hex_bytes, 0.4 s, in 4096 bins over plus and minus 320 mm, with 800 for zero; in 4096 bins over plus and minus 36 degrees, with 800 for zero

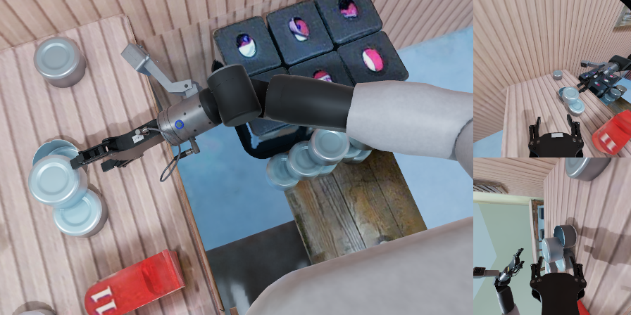R -227 775 178, -86 38 -33, 35 92 14, 70. L -386 677 9, 1 57 82, 100 3 -4, 70. Camera 862, 0 97 24, 100 0 0

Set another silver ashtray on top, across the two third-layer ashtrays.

7F7802885815837812008800800800800800800000
